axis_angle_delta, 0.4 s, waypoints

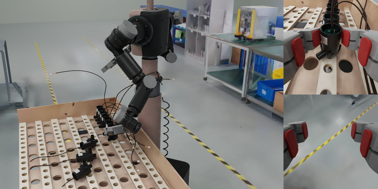R 536 -405 193, 76 1 -65, 2 -100 1, 106. L 87 346 73, 65 -63 -43, -70 -71 -1, 42. Base. Camera -721 1820 896, 37 -86 -34, -92 -39 0

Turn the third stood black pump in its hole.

right position: 0.0 0.0 0.0; rotation: -0.37 0.86 -0.37 0.3
left position: 0.1 -0.2 0.1; rotation: 0.00 -0.01 -1.00 14.9; gripper: 4.0
base: 0.0 0.0 0.0
